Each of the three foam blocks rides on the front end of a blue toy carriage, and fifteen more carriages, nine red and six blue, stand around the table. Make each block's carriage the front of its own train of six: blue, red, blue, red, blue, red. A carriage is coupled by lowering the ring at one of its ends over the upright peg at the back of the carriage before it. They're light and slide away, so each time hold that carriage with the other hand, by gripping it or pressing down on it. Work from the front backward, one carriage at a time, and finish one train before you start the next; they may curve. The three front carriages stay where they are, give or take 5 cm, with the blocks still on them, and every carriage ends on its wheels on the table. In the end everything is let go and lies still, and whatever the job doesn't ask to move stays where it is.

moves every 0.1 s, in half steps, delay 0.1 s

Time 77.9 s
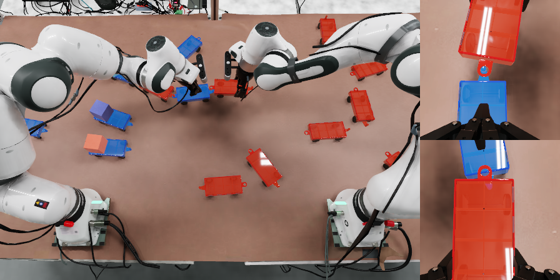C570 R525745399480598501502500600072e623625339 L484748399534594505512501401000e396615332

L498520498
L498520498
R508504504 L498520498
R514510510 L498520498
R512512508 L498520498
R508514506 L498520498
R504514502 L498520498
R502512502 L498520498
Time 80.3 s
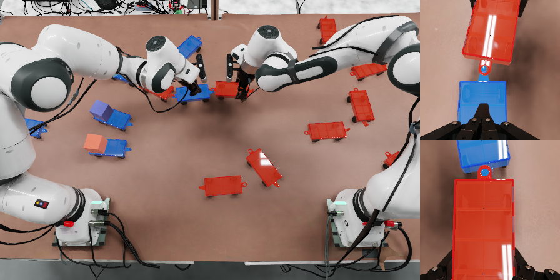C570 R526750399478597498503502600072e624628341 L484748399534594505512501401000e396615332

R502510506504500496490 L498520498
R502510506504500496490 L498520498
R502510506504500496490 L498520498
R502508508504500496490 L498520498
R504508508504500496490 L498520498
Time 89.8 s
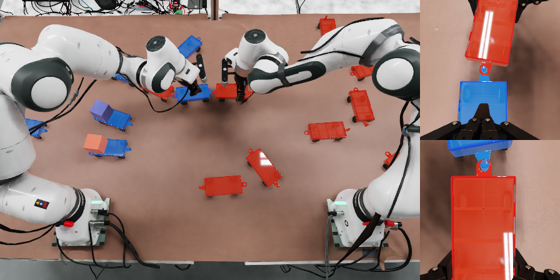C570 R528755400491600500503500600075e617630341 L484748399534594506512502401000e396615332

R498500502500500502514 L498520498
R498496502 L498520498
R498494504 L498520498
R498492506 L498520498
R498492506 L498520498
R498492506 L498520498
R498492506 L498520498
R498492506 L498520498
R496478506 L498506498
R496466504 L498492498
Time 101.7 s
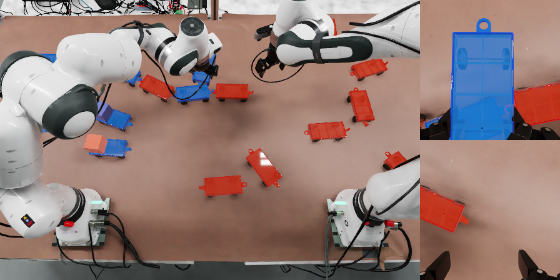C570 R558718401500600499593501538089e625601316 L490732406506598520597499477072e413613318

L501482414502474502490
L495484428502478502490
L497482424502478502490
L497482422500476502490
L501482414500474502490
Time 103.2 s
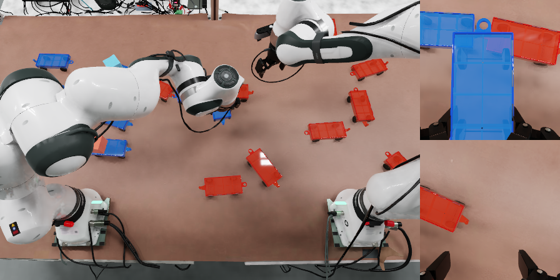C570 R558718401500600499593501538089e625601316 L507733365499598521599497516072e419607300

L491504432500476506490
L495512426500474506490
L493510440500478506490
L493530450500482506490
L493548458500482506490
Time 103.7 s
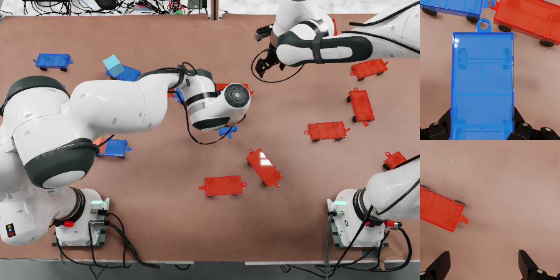C570 R558718401500600499593501538089e625601316 L511736350496598520596498529072e422608296

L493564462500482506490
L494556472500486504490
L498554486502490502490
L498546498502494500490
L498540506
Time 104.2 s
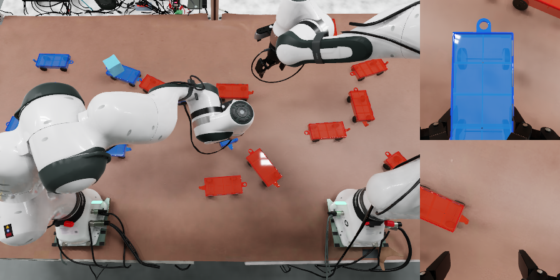C570 R558718401500600499593501538089e625601316 L511746343493598519593500536072e426612294

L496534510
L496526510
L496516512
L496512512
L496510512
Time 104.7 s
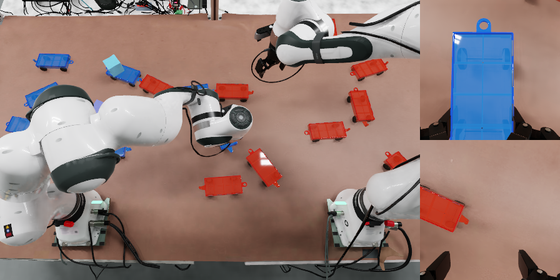C570 R558718401500600499593501538089e625601316 L511753343493598518593500536072e429615295

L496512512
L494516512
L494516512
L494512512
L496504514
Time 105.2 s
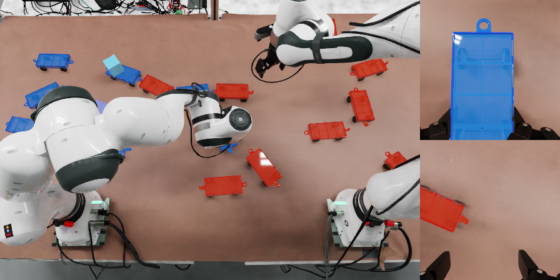C570 R558718401500600499593501538089e625601316 L511756343493598518593500536072e430616295

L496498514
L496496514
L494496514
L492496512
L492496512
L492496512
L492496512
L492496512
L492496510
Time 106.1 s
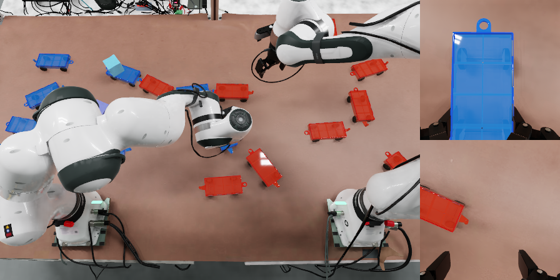C570 R558718401500600499593501538089e625601316 L511756343493598519593500536072e431617295

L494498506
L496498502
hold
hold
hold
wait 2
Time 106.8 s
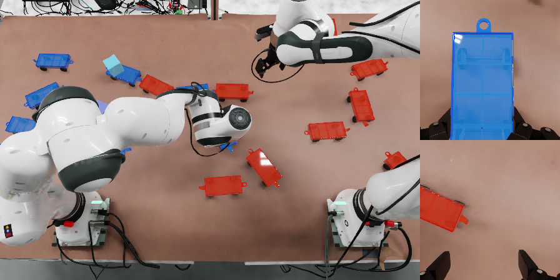C570 R558718401500600499593500538089e625601316 L511756345493598519593499537072e431617295

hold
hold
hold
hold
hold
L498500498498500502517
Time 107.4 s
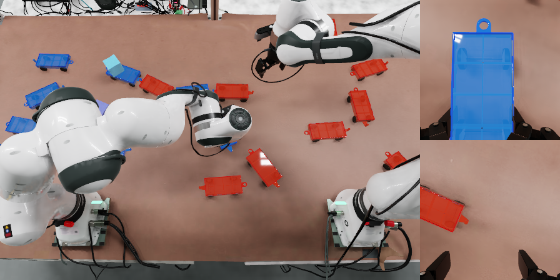C570 R558718401500600499593500538089e625601316 L511756345493598520593499537072e431617295

L498500496498500502517
L498500496498500502517
L498500496498500502514
L498500496
L498500496
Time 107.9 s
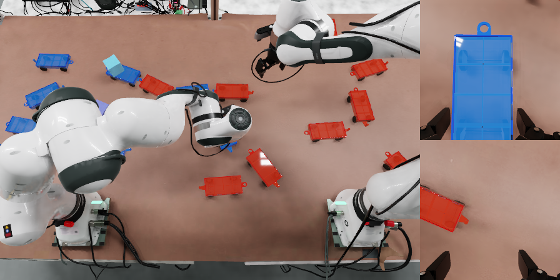C570 R558718401500600499593500538089e625601316 L511756345493598520593499537089e431617295

hold
hold
hold
hold
hold
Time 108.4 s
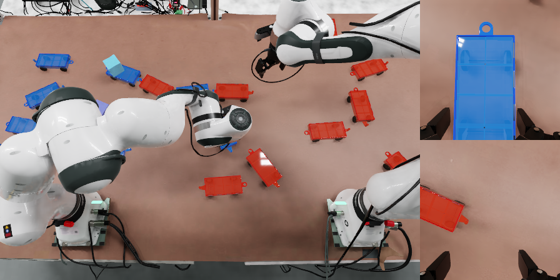C570 R558718401500600499593500538089e625601316 L510756344492598520593500537089e431617295

L502486498
L502472498
L502444498
L498418496
R494504492 L476406504500506498500
R488506484 L454406513500512498500
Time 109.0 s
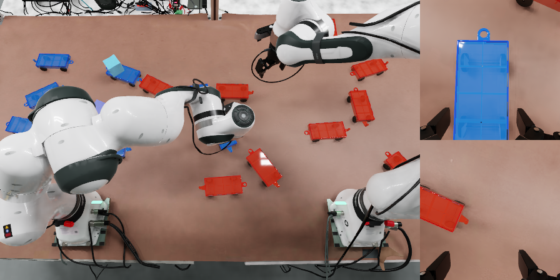C570 R558718401500600499593500538089e625601316 L512748345492598520593500537089e428614294

R482508478 L434416519500516500500
R473512466 L411438532500520500460
R465514459 L397454542500524502460
R459516451 L391466546502526500460
R469512463 L419476535504522498460
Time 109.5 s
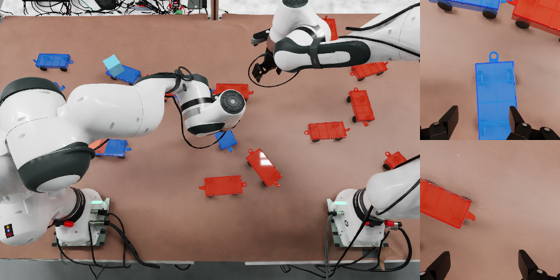C570 R553721395499600499592502538089e624600315 L500737351492598519596502528054e418605294

R463514455 L425482533504524496460
R459516447 L427484533506526496460
R449520437 L419484541506530496468
R455518445 L429484535506524496484
R453516443 L427482539504526496491
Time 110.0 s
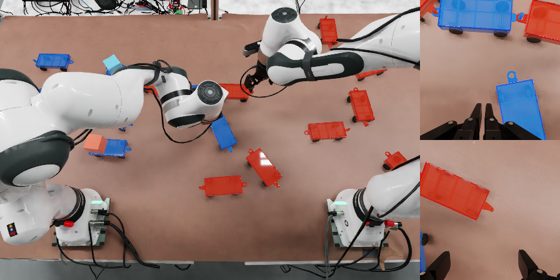C570 R546724386499600498592502538089e622600314 L489736357494598520599502517005e411600296

R453516441 L427482541506530496500
R447518435 L421484547506534496500
R455514447 L433486539506528496500
R453514445 L439486539506530496500
R451514443 L447486539506532496500
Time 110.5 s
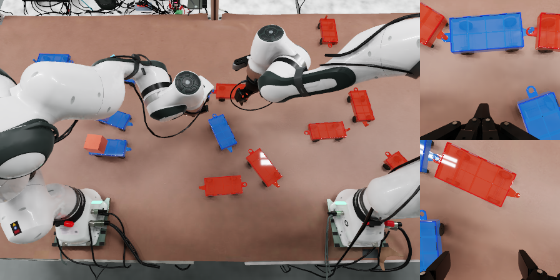C570 R537728374499600498592501539089e618600313 L477735365498598521600502502000e404597297

R445518437 L449488545506536496500
R453514447 L457488537506530496500
R449516443 L467488539506530496500
R445518443 L477488536506532496500
R439522435 L485488540506536496500
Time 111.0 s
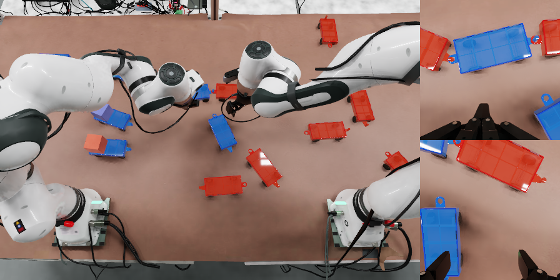C570 R527730362500600499592500539089e614600311 L470734374502597523599502483000e401596300

R447520445 L489490530504530496500
R443524443 L503492530504528494500
R439528441 L519494532502530494500
R431532435 L531494537502532494500
R441530445 L531498535502528494500
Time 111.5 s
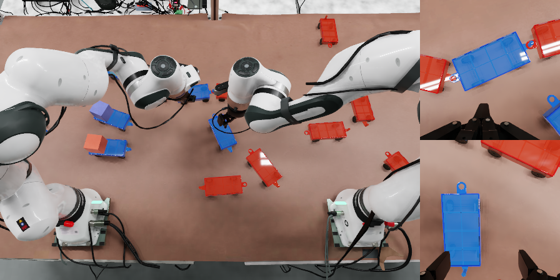C570 R520732352500600501592500539089e610600310 L469733380506597524594503467000e399596302

R449544459 L551502545504530494500
R460554475 L569506551504534494500
R466560487 L577508553502534494500
R472560494 L587510555502532494500
R476556498e464534529 L591512554502532496500
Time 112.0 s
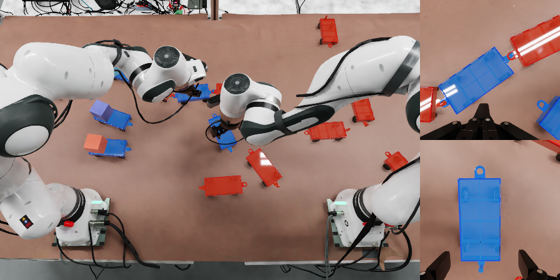C570 R514739343500600500592500539089e606603312 L479731388512597523585502448000e402600307

R478550504e466532525 L597510552502532496500
R478536506 L573510539500522498500
R478524506 L575508537500522498500
R478516506 L579506537500522496500
R480512506 L589504540500526496500
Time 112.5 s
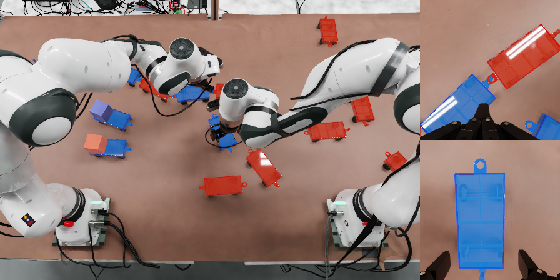C570 R513744343500600500592501539089e603606314 L493732394516596522576502435000e408607314

R484512504 L569504535500520496500
R490510502 L573506535498520496500
R496508502 L575506535498520496500
R498506502 L579504535498520496500
R498504502 L573504535500518496500
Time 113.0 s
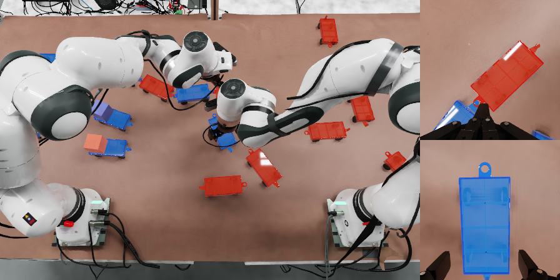C570 R511745344499600500593501538089e602607315 L506731398519596520567502426000e412613319

L561518531500514496500
L546526525500512496500
L534532521498510498500
R504500498 L526530520498508498500
L520520516500506498500
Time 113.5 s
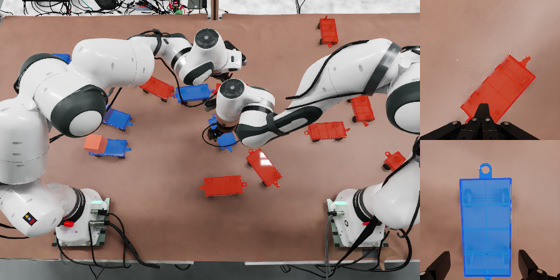C570 R511745344499600499593501538089e602608315 L514734401521596519562502422000e416619322

L514516514
L508514512
L506516510
L506518510
L508518510
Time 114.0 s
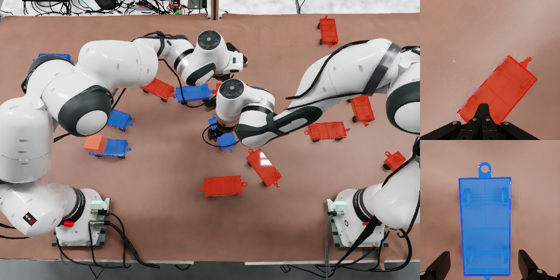C570 R511746344500600499593501538089e602608315 L515738402521596518561502421000e418622324

L508514512
L510508512
L510504514502502496500
L510502514502502494500
L508502512502502496500
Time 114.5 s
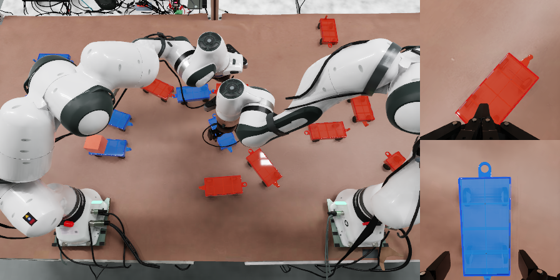C570 R511746344500600499593500538089e602608315 L515739401520596518561502421000e418623324

L508502512
L508502512
L508502512
L508502512
L508504510
L506504510
L506504508
L506502508
L506500508
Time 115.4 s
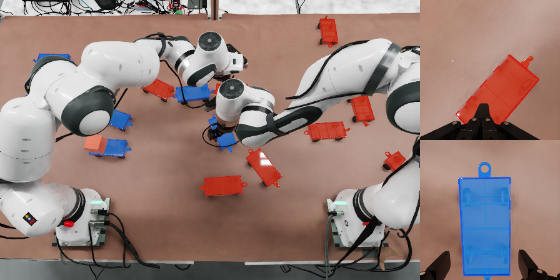C570 R511746344500600499593500538089e602608315 L515740402520596518561502421000e418624325

L506500508
L504500508
L504502508
L502502508
L504502506
L504502504
L504500504
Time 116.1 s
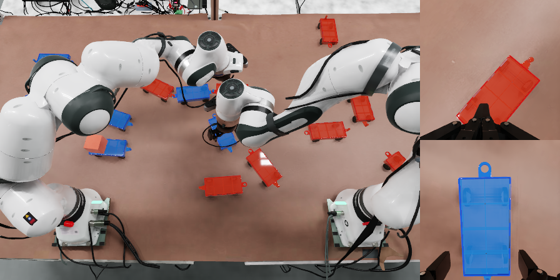C570 R511746344500600499593500538089e602608315 L515740402521596518561501421000e418624325

L504500504
L502500504
L502500504
L502502504
L502502504
L502502504
L502500504
R498504508 L502510504
R496510514 L502520504
R496518514 L502528504
R496522512 L502532504
R492528508 L502530504
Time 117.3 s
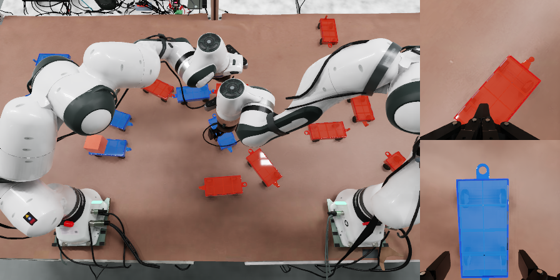C570 R512746345500600500593499538089e602608316 L516743402522596518561501421000e419626326

R488532504 L500528506
R486540504 L500524506
R484544504 L500522506
R482548504 L500520508
R482550504 L500518508
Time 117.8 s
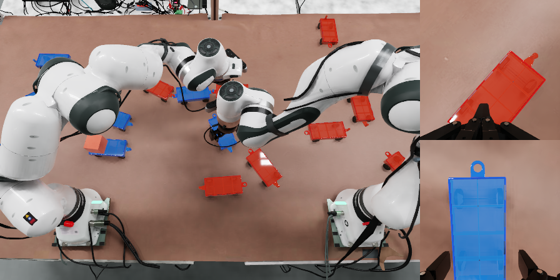C570 R513750345502600500593498538089e600610317 L516748402522596517561500421000e420628327

R482544504 L500516508
R482536504 L498516508
R482526506 L496518506
R482518506 L496520506
R482514506500500504460 L496520506
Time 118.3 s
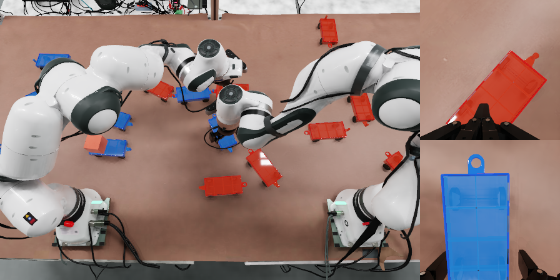C570 R513755345502600500593498538089e599612319 L516748402523596517561500421000e420629327

R482514504500500504460 L496520506
R484514504500500504460 L496520506
R486514504500500504460 L496520504
R488516504498500504460 L494520504
R488514504498502504460 L494520504
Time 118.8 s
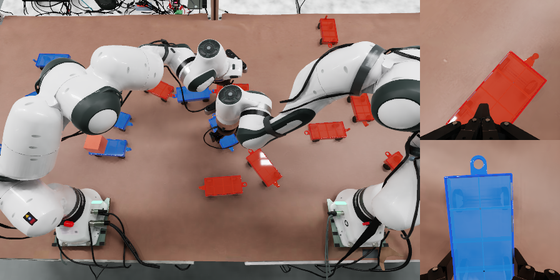C570 R512755345502600501592498538072e598612319 L517748403523596518561500421000e420629327

R488514504 L494520502
R488514504 L494520502
R488514504 L494520502
R488514504 L494520502
R488496502 L494520502
R490478500 L494520502
R496450498 L494520502
R502420494498498502490 L494520502
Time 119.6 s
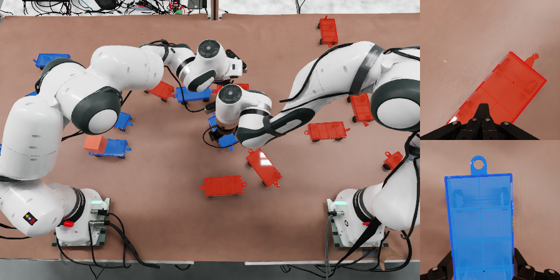C570 R511754346500600501593500537072e599612319 L517748403523596518561500421000e420629327

R508426492 L494520502
R536416487498490498490 L494520502
R562416481498484498490 L494520502
R584414475496480496490 L494520502
R580432477498484496490 L494520502
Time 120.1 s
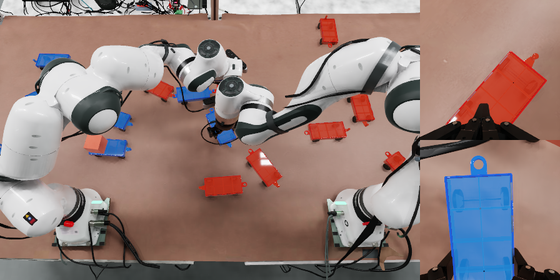C570 R511742346498600500591502541072e603606315 L517748403523596518561500421000e420629327

R594442474500482496490 L494520502
R603452468500478496490 L494520502
R613454464498474496490 L494520502
R596462472500480498490 L494520502
R600468476502480498490 L494520502
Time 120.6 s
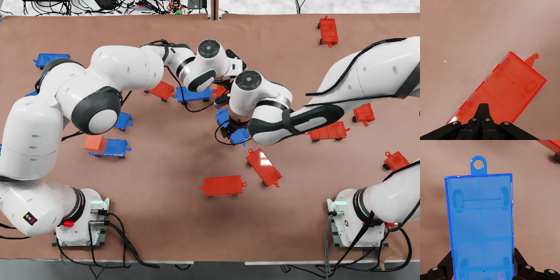C570 R523735343499600498587502550072e611598306 L517748403523596518561500421000e420629327

R604472476504476498490 L494520502
R614474474504472498490 L494520502
R598478482506478498490 L494520502
R604480488508476498490 L494520502
R608484490508474498490 L494520502
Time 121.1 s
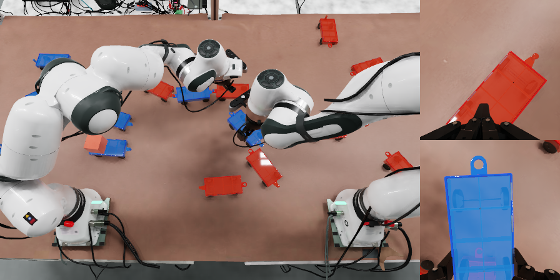C570 R536732340499600497579503561072e616592293 L517748403523596518561500421000e420629327

R618486490506470498490 L494520502
R600488494508476498490 L494520502
R604488502508474498490 L494520502
R606490508508470498490 L494520502
R608492508506466500490 L494520502
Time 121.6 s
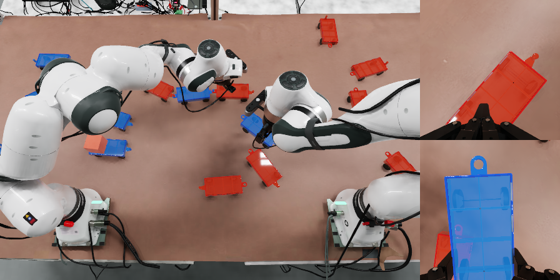C570 R552731339499600498568502573072e617589279 L517748403523596518561500421000e420629327

R608492516504462500490 L494520502
R606490524504458500490 L494520502
R586490521504464500490 L494520502
R575490533504462502490 L494520502
R567490545504458502490 L494520502
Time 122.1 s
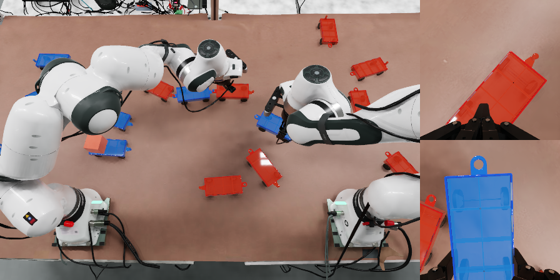C570 R569731345500600498548501588072e620588273 L517748403523596518561500421000e420629327

R555492539504464502490 L494520502
R549494555502464500490 L494520502
R541496569502460498490 L494520502
R533498573500462498490 L494520502
R519504584498464500490 L494520502
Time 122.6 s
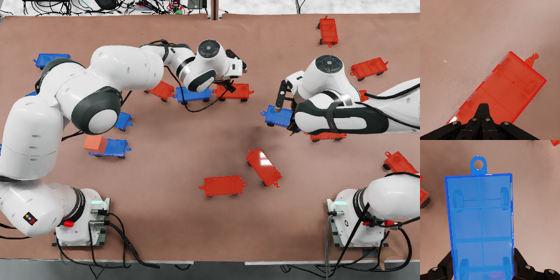C570 R577729356500600501527498596072e622588277 L517748403523596518561500421000e420629327

R510508590496464502490 L494520502
R504510596494462502490 L494520502
R501510572494472502490 L494520502
R497510574494474500490 L494520502
R495510576494472498490 L494520502
